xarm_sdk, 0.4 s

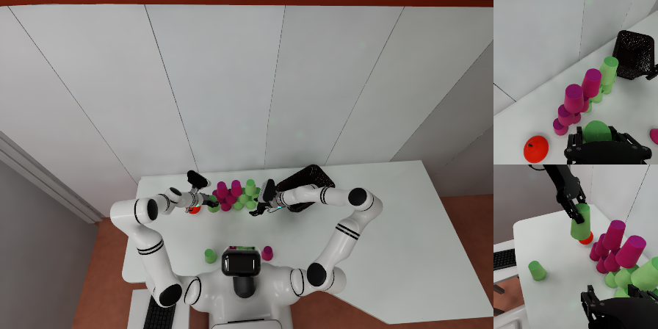R 365 -56 272, 23 58 -78, 93 -38 -1, 61. L 399 133 296, 38 -33 -86, -64 -76 0, 45. Camera -153 -14 1431, 54 -2 -84, -6 -100 -2
right.set_servo_cartesian([365.2, -56.3, 271.8, -179.6, -38.7, 67.6])
right.set_gripper_position(839)
left.set_servo_cartesian([398.7, 133.1, 296.2, 179.7, -30.2, -40.0])
left.set_gripper_position(623)

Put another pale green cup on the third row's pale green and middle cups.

right.set_servo_cartesian([327.6, -81.0, 253.3, -180.0, -38.9, 68.5])
right.set_gripper_position(846)
left.set_servo_cartesian([417.5, 103.8, 335.9, 179.7, -30.3, -41.2])
left.set_gripper_position(471)
